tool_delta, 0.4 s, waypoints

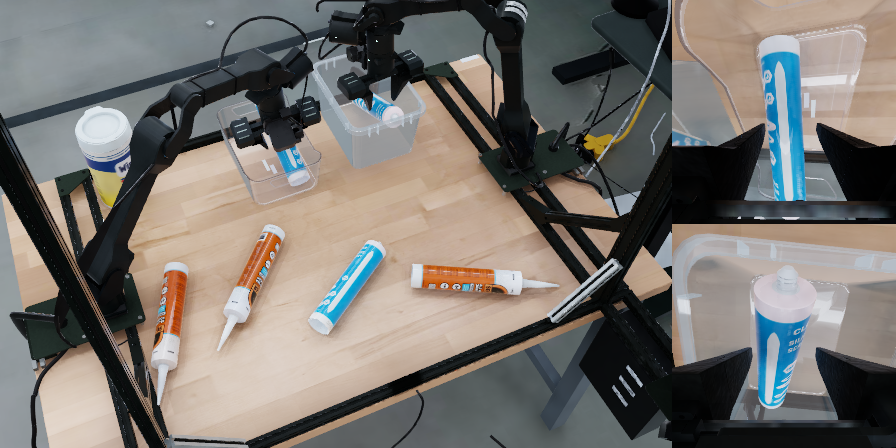R 100 1096 1191, 6 100 -4, -88 3 -48, 58. L -124 1136 1111, 7 98 19, -94 13 -32, 59. Camera 1225, 0 79 61, 100 0 0

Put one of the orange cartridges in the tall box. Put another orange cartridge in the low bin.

R576512457500502476501 L545522455496505514499
